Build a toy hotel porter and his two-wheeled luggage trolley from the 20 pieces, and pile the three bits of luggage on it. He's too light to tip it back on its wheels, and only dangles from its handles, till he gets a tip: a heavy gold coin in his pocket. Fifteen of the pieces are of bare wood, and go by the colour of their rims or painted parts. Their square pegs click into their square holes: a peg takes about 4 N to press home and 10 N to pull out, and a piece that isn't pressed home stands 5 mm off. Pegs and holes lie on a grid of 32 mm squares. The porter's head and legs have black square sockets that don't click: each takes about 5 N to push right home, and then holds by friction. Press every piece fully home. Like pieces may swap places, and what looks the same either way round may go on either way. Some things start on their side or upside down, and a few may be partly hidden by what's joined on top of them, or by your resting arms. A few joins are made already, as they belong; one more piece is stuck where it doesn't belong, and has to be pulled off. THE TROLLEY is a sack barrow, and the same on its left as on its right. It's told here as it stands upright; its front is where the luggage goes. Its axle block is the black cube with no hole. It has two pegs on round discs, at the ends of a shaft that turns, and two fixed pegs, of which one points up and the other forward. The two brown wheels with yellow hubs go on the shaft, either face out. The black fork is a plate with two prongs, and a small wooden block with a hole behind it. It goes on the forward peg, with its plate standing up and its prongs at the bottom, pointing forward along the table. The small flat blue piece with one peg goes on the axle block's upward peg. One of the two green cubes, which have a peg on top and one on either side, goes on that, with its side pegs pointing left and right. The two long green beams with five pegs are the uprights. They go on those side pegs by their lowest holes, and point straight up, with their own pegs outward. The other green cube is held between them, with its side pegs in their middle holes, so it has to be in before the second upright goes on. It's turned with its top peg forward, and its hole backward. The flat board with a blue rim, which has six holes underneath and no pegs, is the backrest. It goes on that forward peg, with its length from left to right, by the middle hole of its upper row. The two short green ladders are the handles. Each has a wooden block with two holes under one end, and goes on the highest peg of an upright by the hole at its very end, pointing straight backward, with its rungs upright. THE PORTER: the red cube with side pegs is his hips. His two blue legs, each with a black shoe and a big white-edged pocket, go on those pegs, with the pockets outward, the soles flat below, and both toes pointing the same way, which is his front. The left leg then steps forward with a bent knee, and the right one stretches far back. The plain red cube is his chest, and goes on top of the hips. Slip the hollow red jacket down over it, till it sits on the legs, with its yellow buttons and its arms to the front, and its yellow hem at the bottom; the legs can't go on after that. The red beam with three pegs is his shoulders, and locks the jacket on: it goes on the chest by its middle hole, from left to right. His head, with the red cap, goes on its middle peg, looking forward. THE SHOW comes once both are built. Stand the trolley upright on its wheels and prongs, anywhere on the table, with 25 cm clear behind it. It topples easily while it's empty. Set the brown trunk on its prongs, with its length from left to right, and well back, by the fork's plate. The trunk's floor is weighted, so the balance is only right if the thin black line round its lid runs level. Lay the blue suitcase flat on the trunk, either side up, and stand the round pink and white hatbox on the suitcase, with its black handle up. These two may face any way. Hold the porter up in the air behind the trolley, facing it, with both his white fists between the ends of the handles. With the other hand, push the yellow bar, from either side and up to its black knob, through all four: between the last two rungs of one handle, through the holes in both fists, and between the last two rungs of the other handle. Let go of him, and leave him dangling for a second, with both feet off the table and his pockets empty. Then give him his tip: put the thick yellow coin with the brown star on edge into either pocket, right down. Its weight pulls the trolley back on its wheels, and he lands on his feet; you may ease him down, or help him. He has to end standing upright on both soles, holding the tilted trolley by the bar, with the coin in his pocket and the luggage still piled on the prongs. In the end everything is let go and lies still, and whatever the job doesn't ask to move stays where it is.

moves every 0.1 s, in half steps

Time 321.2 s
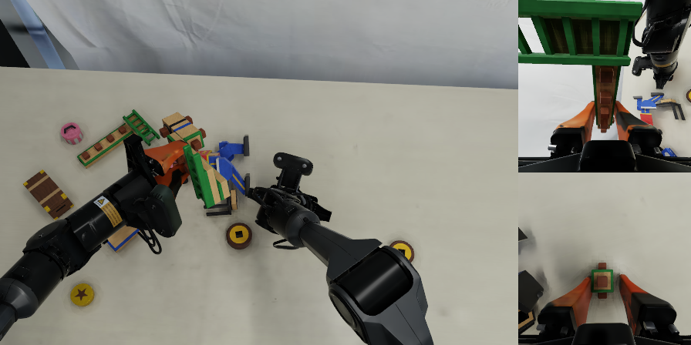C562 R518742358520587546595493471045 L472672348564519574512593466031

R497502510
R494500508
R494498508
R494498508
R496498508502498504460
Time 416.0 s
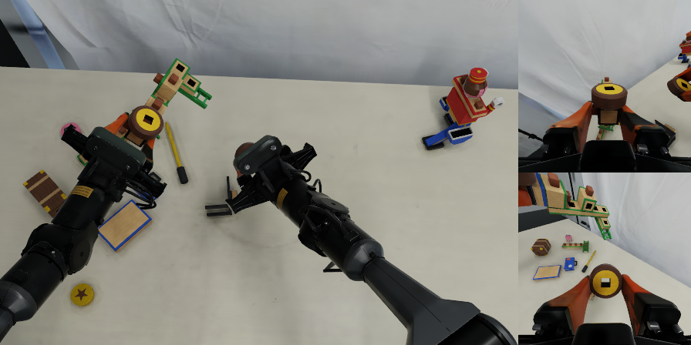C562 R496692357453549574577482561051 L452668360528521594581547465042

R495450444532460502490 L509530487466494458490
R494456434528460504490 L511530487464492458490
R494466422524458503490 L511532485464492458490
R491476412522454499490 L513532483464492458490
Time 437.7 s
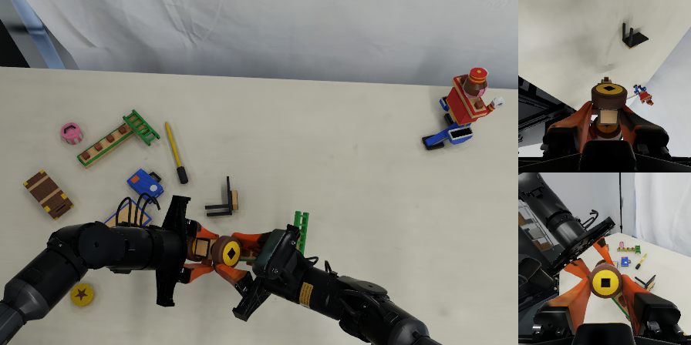C562 R487691314417532545550509586051 L478697318564574520517461591043

R504498498
R504498498
hold
hold
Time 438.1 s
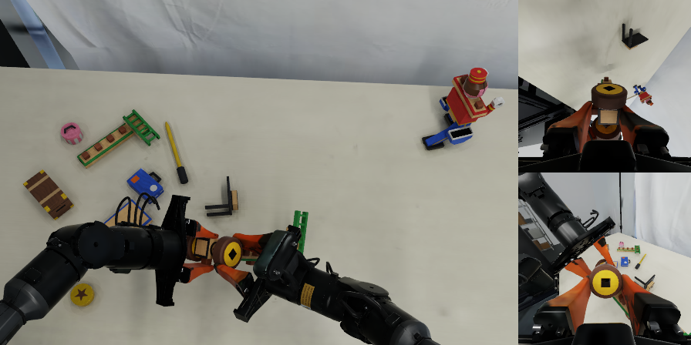C562 R487691314417532546550509586051 L478697318564574520517461591043

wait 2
R498500502
R496500502
R496500502
R496502504
R494502504
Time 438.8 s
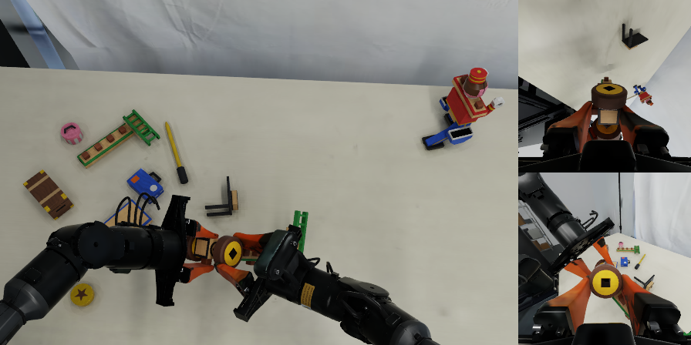C562 R487691314417531546551509586051 L478697318564574520517461590043

R492502504
R490504507
R490506507
R490504507
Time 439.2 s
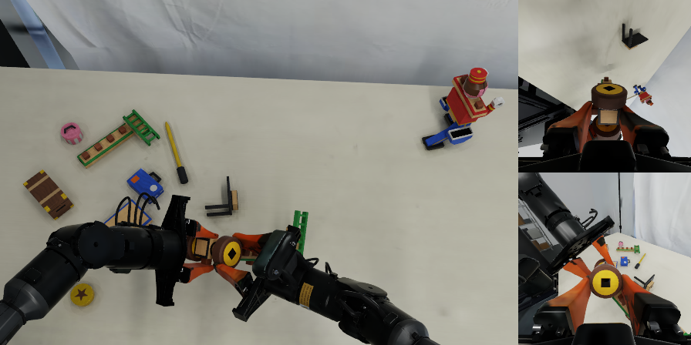C562 R487692314417532546551509585051 L478697318564574520517461590043

R492500506
R492500506
R492498506
R492498506
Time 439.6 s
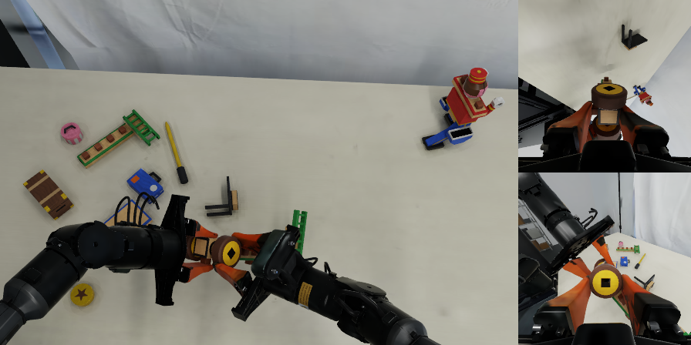C562 R487692315417532546551509585051 L478697318564574520517461590043

R494500504
R496498502 L504500498
L504500496
L504500496
L504500496
R504496498 L504500496
R508494498 L504500496
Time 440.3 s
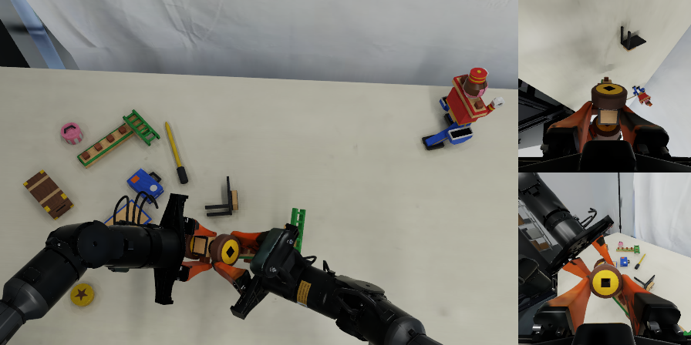C562 R486692315417532546551509585051 L477697319564574521517461590043

R512492495 L504500496
R512490493 L504500496
R512488493
R510490493
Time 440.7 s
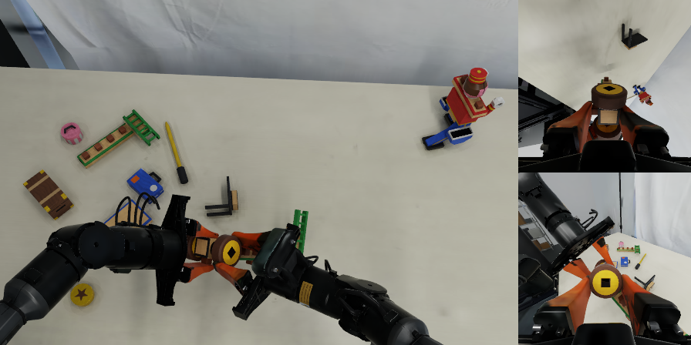C562 R487691315417532545550509586051 L478697318564574520517461590043

R508492496
R506496498 L494502504
R502498498 L494502504
R502498498 L494502504
R504498498 L494502504
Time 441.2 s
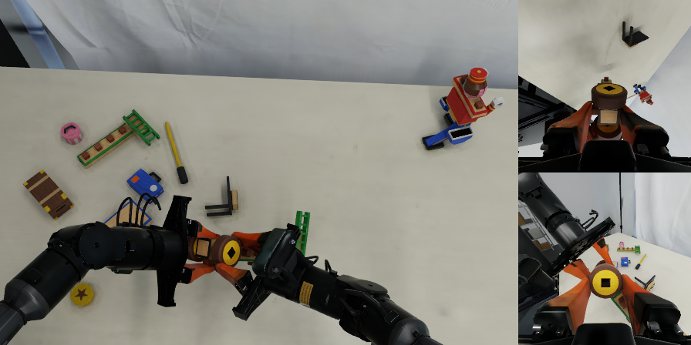C562 R487691315417532545550509586051 L479696318565574520517461590043

R506498500 L496502502
R504498500 L496502502
R504498500
R506498500
R504498500
R504498498
R504498498
hold
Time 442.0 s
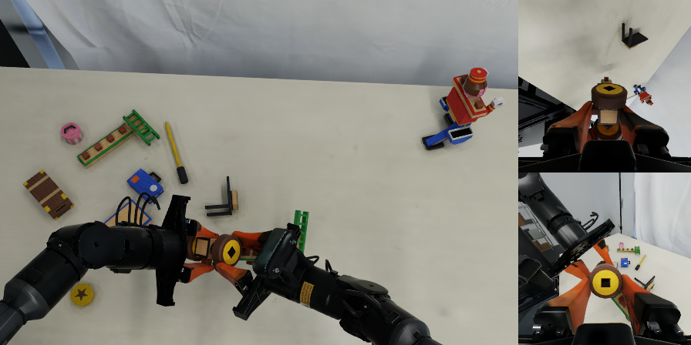C562 R487690315417531546550509586051 L478697318564574520517461590043

R502502498
R502504498
R502504498
R502504498
R500504498
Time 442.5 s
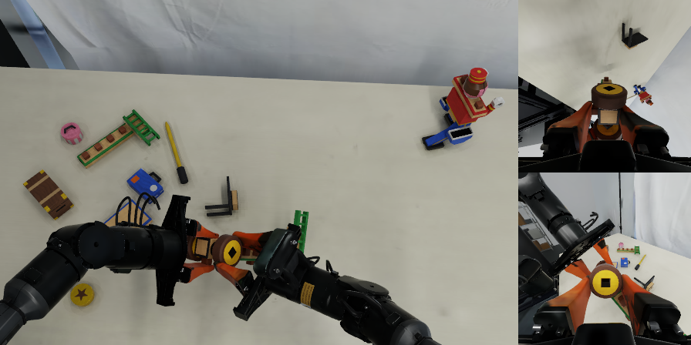C562 R487690314417531546551509586051 L478697318564574520517461590043

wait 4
R500504502
R498504502
R498504502
R496506502
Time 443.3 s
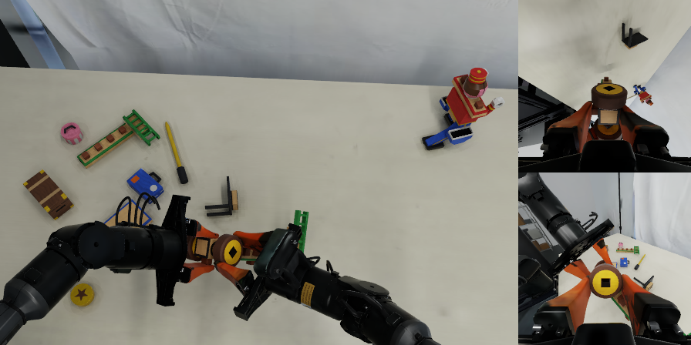C562 R487690315417531546551509585051 L478697318564574520517461590043

R494506502
R492508502
R490508503
R492506502
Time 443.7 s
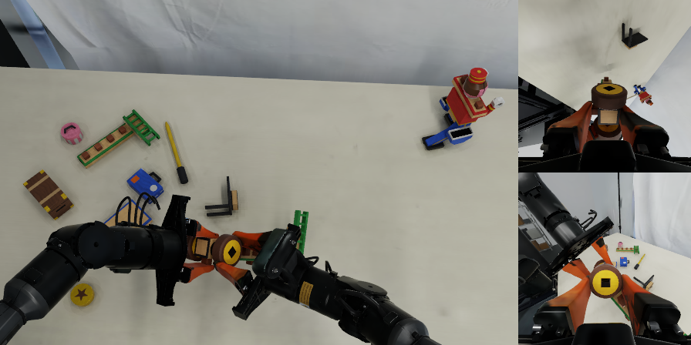C562 R487691315417532547552509585051 L478697318564574520517461590043

R492502502
R494502500
R494502500
R494502500
R494502500
R494500500
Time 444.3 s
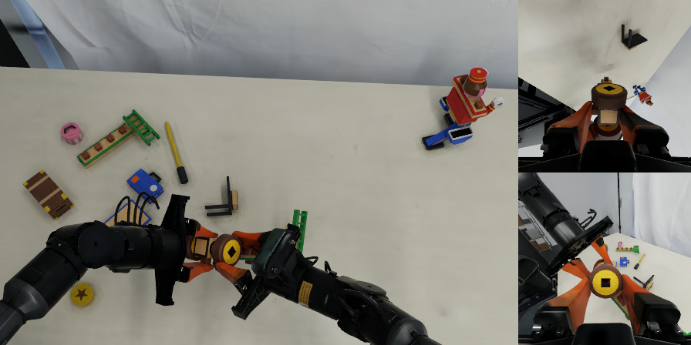C562 R487692315417532547552509585051 L478697318564574520517461590043

R494500500
R496500500
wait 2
L504498498
L504498498
hold
R504496498 L504498498
R508492496
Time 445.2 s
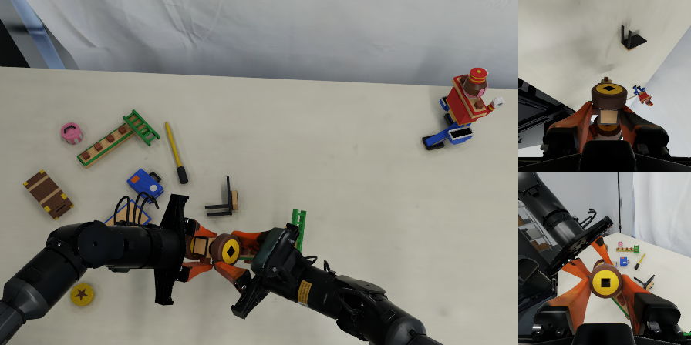C562 R486692315417532546551509585051 L477697319564574520517461590043

R512490495
R512488493
R512486493
R512490495
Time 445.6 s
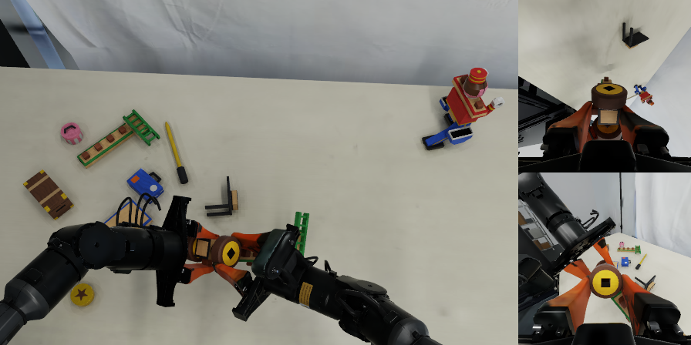C562 R487691314417532545550509586051 L478697318564574519518461590043

R510492497 L496500504
R506494500 L496500504
R504496500 L496500504
R504498502 L496500504
R506496504 L496500504
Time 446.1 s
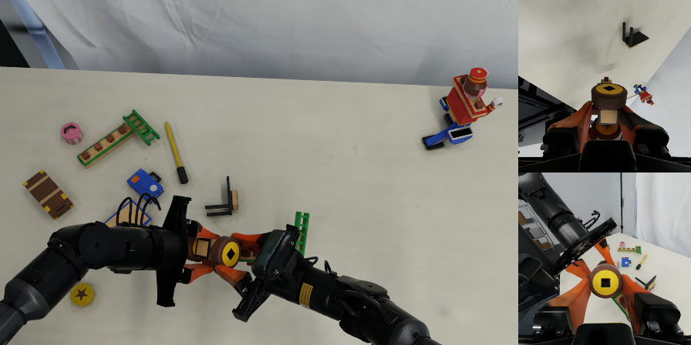C562 R486691314416532545550509586051 L478697318564574519518461590043

R508496504 L496500502
R508498504
R508498504
R506498504
R506498502
R506498500
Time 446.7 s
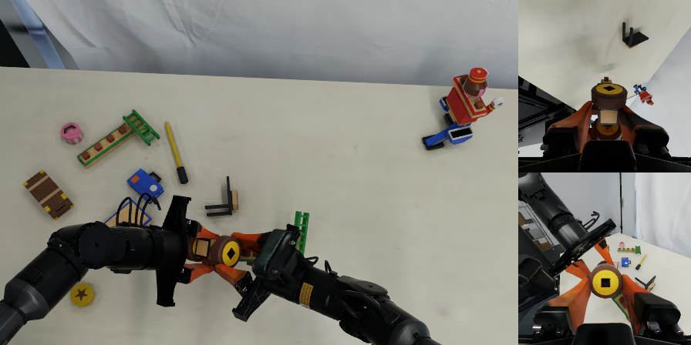C562 R487690314416531545550509586051 L478697318564574519517461590043

R504500500
hold
hold
hold
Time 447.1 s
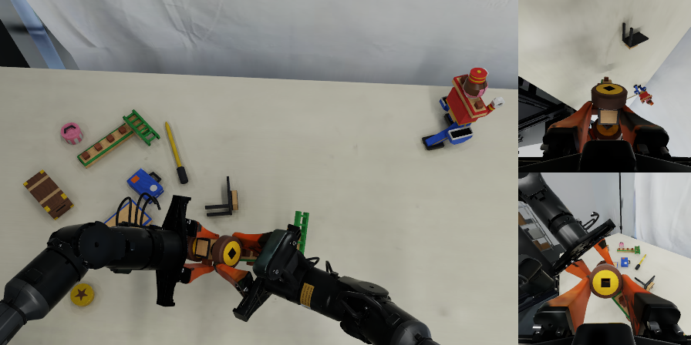C562 R487690314417531546551509586051 L478697318564574520517461590043

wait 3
R500502500
hold
R498504500
R498504500
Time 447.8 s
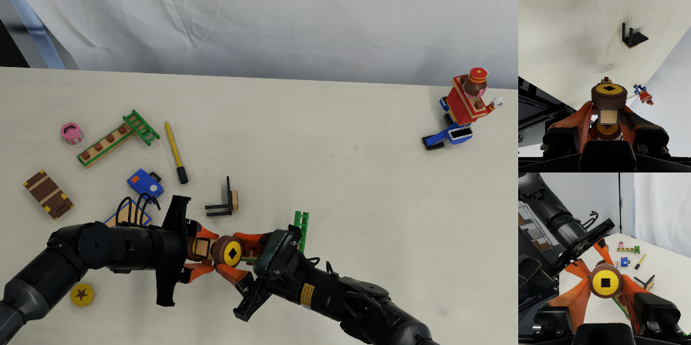C562 R487690314417531546551509586051 L478697318564574520517461590043

R496504502
R494504502
R492506502
R490508505
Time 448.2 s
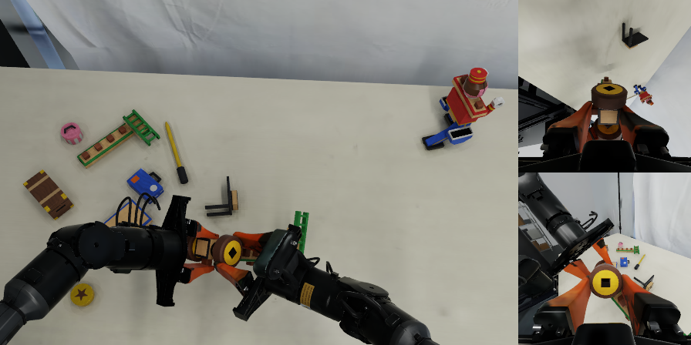C562 R487691315417531547551509585051 L478697318564574520517461590043

R492508502
R492504502
R494502502
R494502500
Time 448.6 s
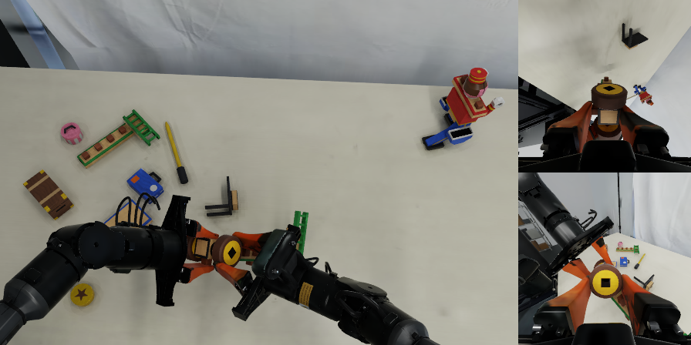C562 R487691315417532547552509585051 L478697318564574520517461590043

R494500500
R494500500
R494500500
R494500500
R496498500
hold
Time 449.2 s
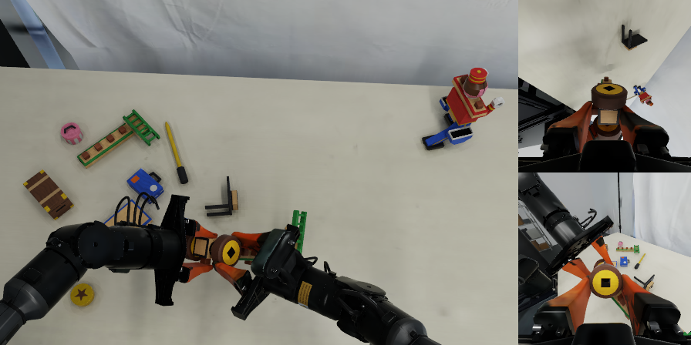C562 R487692315417532547552509585051 L478697318564574520517461590043

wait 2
R504496498
R508492496
R512492495
R514490495
R516490497
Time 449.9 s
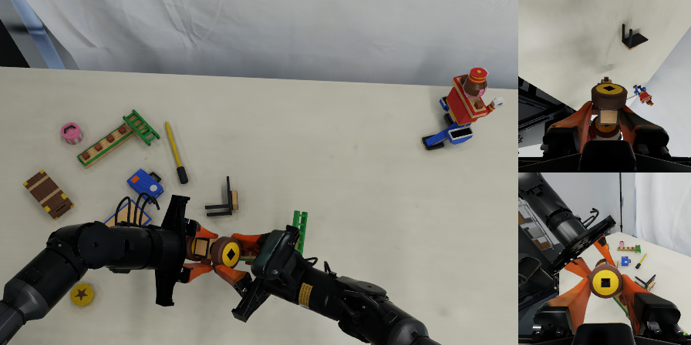C562 R487691314417532545550509586051 L478697318564574520517461590043

R514490499
R512492499
R508496500
R506498502
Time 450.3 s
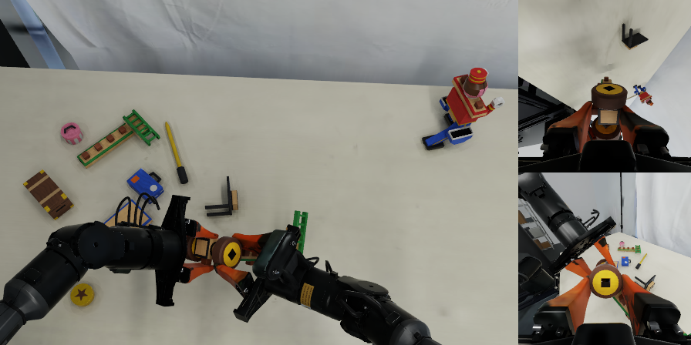C562 R487691314417532545550509586051 L478697318564574520517461590043

R506498502
R506498502
R506498502
R506498500
R506498500
R506498500
R506498500
R504500500
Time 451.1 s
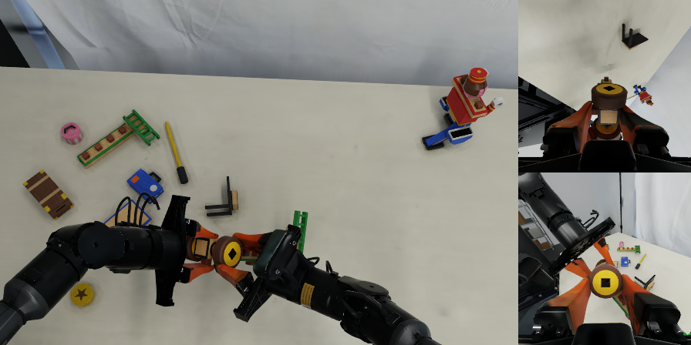C562 R487691314417532545550509586051 L478697318564574520517461590043

R504498500
hold
hold
hold
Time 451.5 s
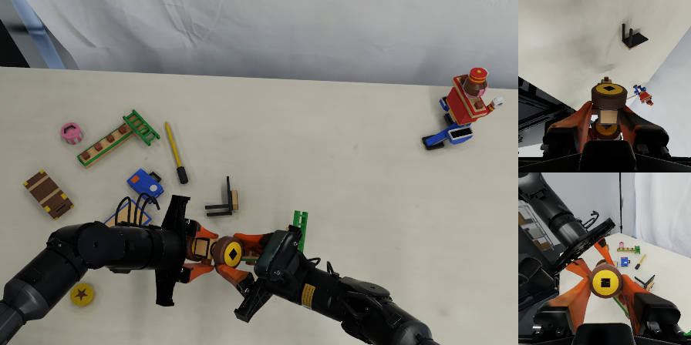C562 R487691314417531546550509586051 L478697318564574520517461590043

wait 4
R500500502500498500490
R498500504502494500490
R496500504502494500490
R494500502502494500490
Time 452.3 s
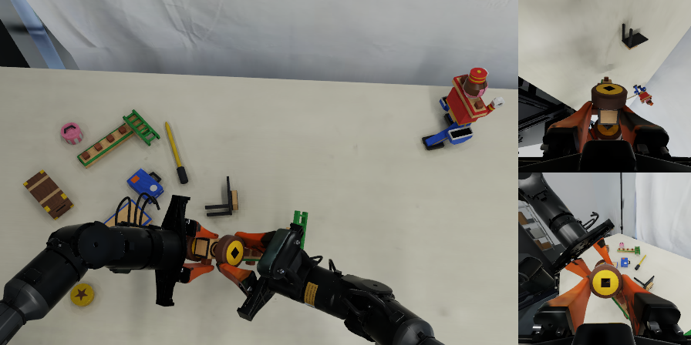C562 R488690314416531545549509587051 L478697318564574520517461590043

R494500502
R494500504
R494500504
R494500504
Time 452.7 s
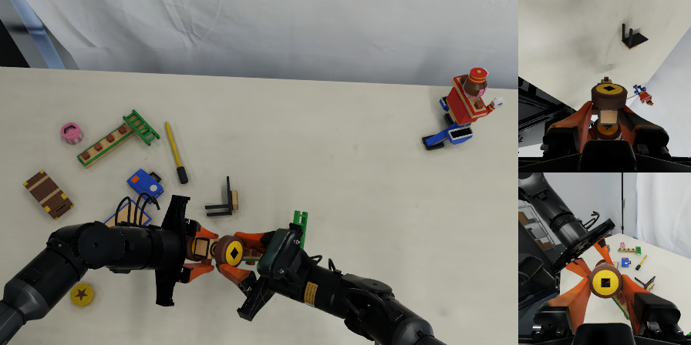C562 R488690314416531544548509587051 L478697318564574520517461590043

R496500504
hold
hold
hold
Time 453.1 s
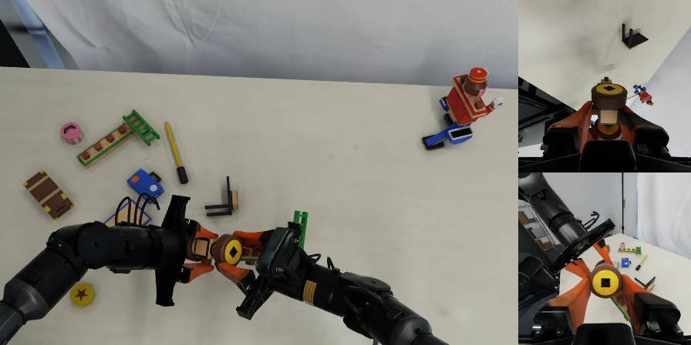C562 R487690315415531544548508587051 L478697318564574520517461590043

hold
R496498496502498500490
R492498494504498498490
R492500494
R492500496
R496502498
hold
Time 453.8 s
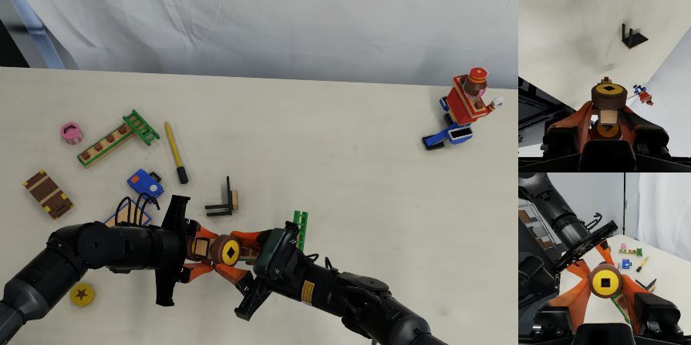C562 R486690314415530543547507588051 L478697318564574520517461590043

hold
hold
R500504502
R500504502
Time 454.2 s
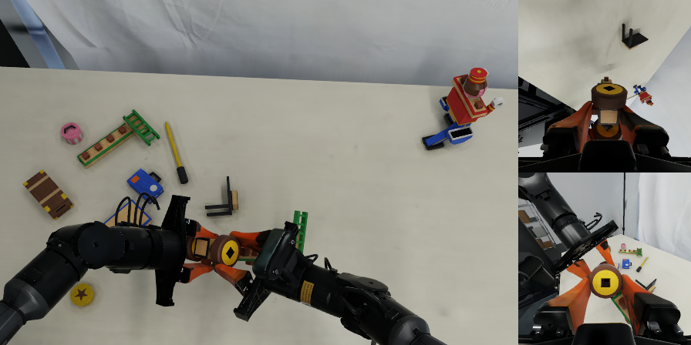C562 R486690314415530543547507588051 L478697318564574520517461590043

hold
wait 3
R500500500
R502502498
hold
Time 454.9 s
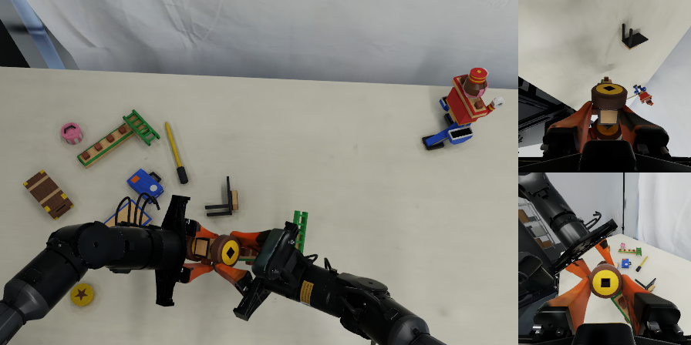C562 R486690315415531544548507588051 L478697318564574520517461590043

R500502498
R500504500
R498504500
R496506500
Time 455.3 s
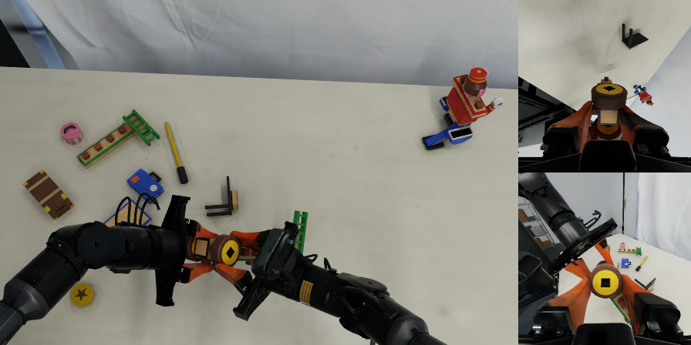C562 R486691315416531544548506588051 L478697318564574520517461590043

R494504500
R494502500
R496500500
hold
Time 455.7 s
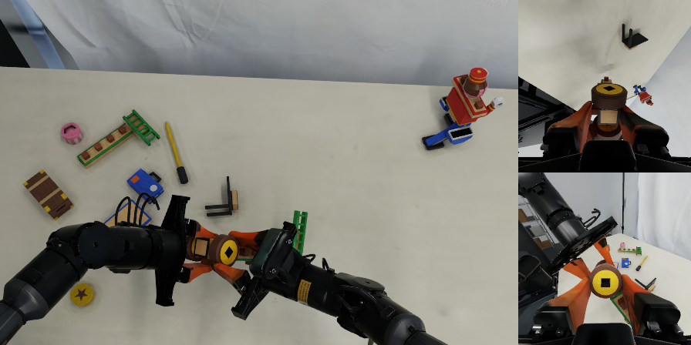C562 R486692315416531544548507587051 L478697318564574520517461590043

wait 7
R496502500
R494504502500498502490 L502500500
R494506502 L506494500498500496490
R494506502500498500490 L510490499498500494490
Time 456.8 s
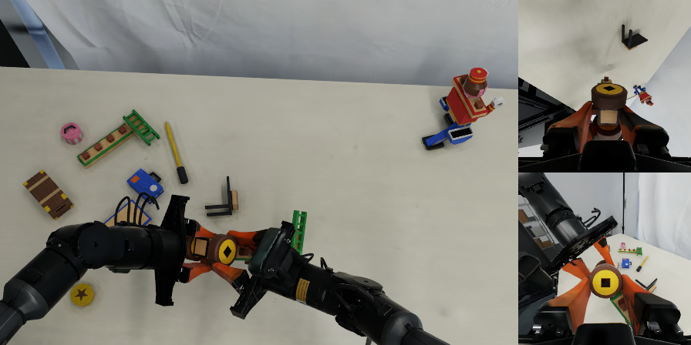C562 R485692316415530544548507588051 L478697318564574520517461590043

R496516502498498496490 L520480491498502492490
R496524504496500494490 L529474482495504488490
R498526504496500494490 L529474480495506488490
R500524500498500494490 L525478481495506490490
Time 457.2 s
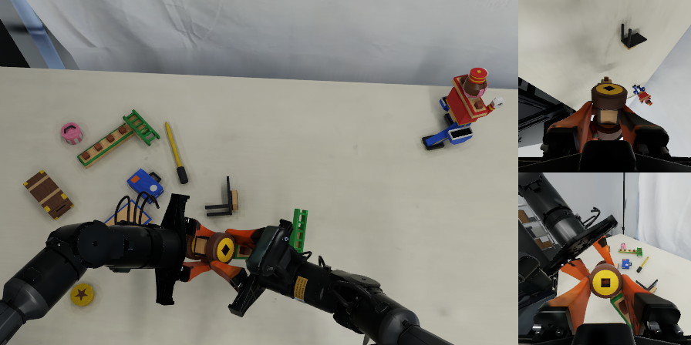C562 R484692316415530544547507588051 L478696319564574520516461590043

R500524500498500494490 L525480483495506490490
R500524500496500492490 L525478483497506490490
R502524500496500492490 L525478483497506490490
R502520500496500494490 L519484487496504492490
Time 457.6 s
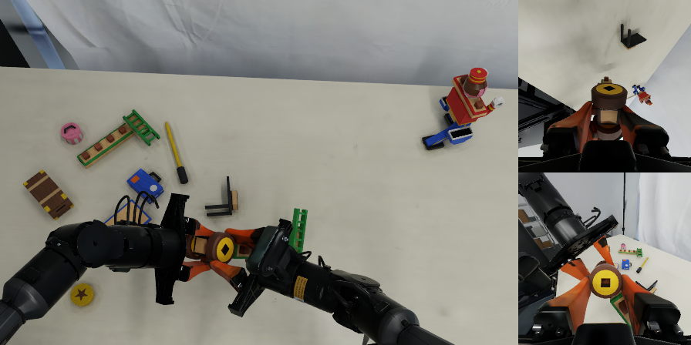C562 R484692316415530544547506588051 L478696319564574520517460590043

R502516498 L515490489496502494490
R502512498498500496490 L512492491
R502510498 L508496494496500496490
R502506498500500498490 L506500496498500498490
R502506498 L504500496
R502504498 L502502496
R502504498 L500506498498500502490
R502504498 L500504498
R502504498 L500504498
R502504498 L500504498
R502504498 L500504498
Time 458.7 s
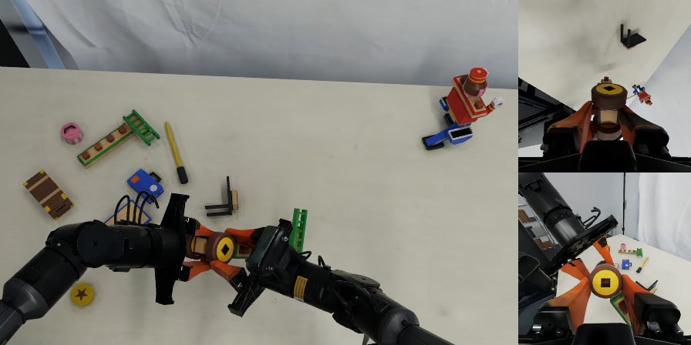C562 R484692316415530544547506588051 L478696319564574520517460590043

L500504498
L500504498
L500504498
L500504498
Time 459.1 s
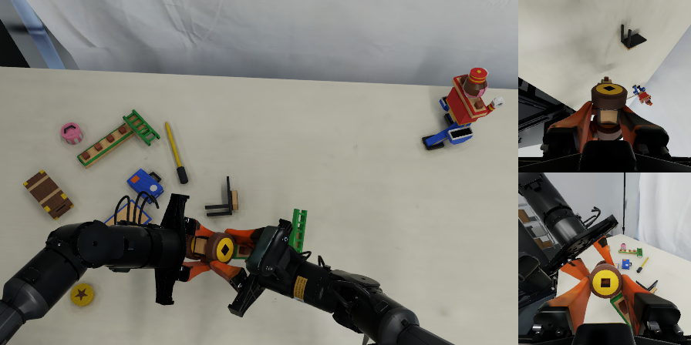C562 R484692316415530543547506588051 L478696319564574520517461590043

hold
R500502500500500500516
R500502500500500500516
R500502500500500500513
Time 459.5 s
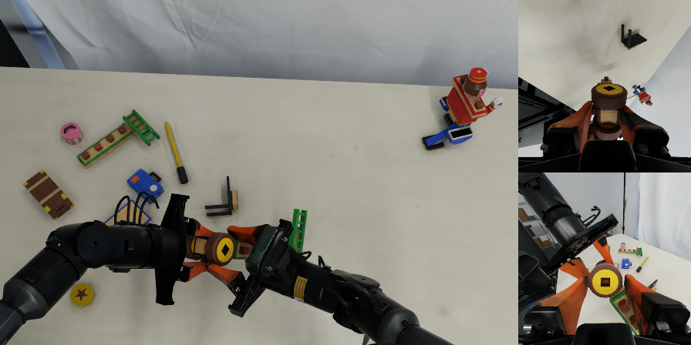C562 R484692316415531544547506588064 L478696318564574520517461591043

hold
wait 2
R516494491 L495504510508500504490
R533488484 L487504523519500509490
R552476499504508500500 L480504537529500514490
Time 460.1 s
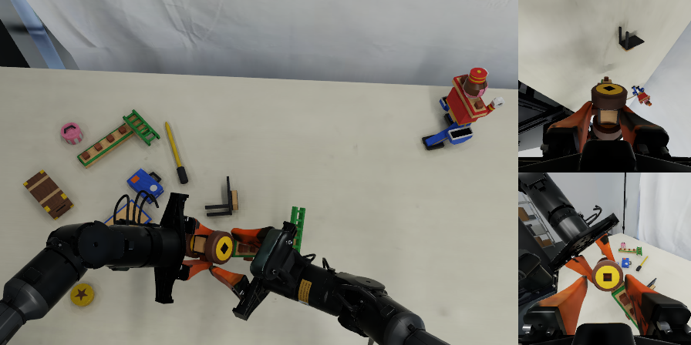C562 R487692315415531543547505588065 L477697320562575523517458589043

R565466521508518500500 L476504545535500520490
R556470527510518499500 L480502539531502516490
R553476547510526497500 L480498539533502516490
R551480561512530495500 L480496539533502514490
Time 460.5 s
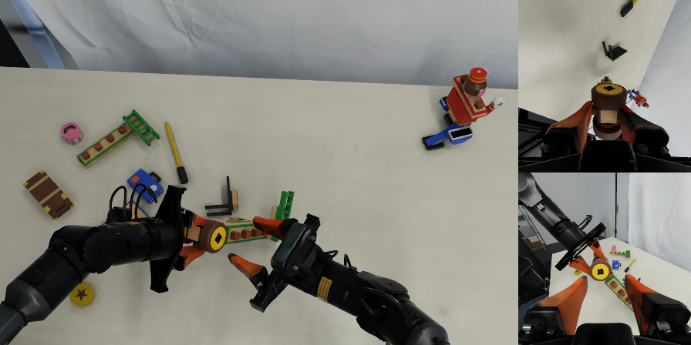C562 R495687319420529553555500583065 L474697326555576535523446581043

R548478566512530495500 L482494537533502514490
R554472571512534493500 L484490539535504516490
R558468575512536493500 L486488541539506516490
R556470571510534493500 L488486539535506514490
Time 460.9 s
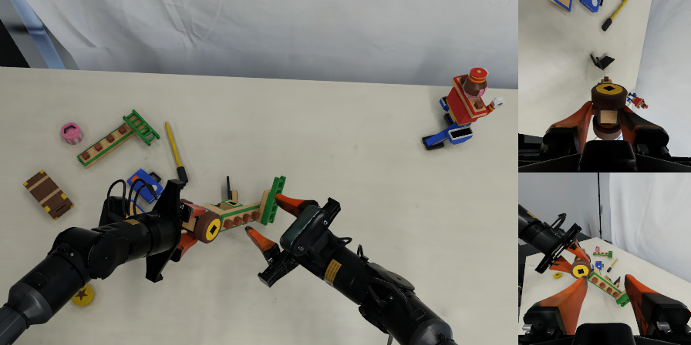C562 R503685329432530567568493573065 L471697332550574545530436571043

R562474569508536494500 L490484537537506514490
R568476566506536492500 L492482536539508516490
R565482561504534492500 L496484534535508514490
R571488556499534490500 L498480534537510514490
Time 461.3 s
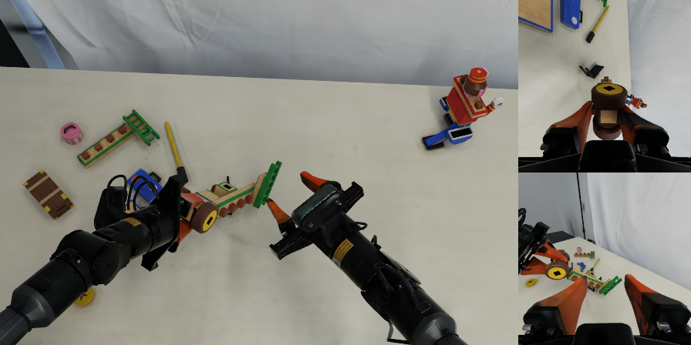C562 R512683338447531578579487559065 L470696337546569555538428558043

R577496554495536488500 L502480532537512514490
R571498546493532490500 L503484528535512512490
R574508540487532489500 L509482526535514512490
R578516538481532487500 L515480525539518514490
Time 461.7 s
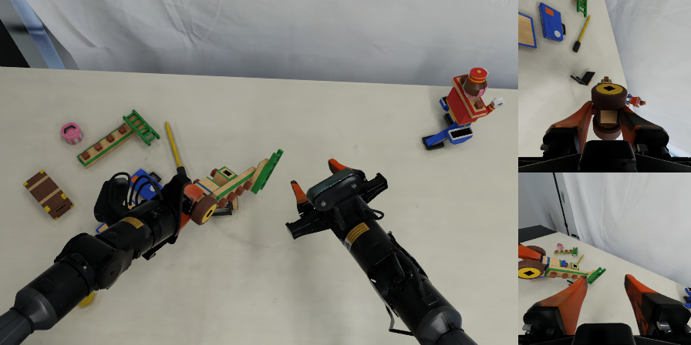C562 R523683345463538585587483546065 L470694340545563563546423544042

R566518531481526489500 L515480521533516512490
R561528519474522491500 L521478517537518512490
R563536513468522492500 L527476515539522512490
R554544501460516496500 L536476508543528514490
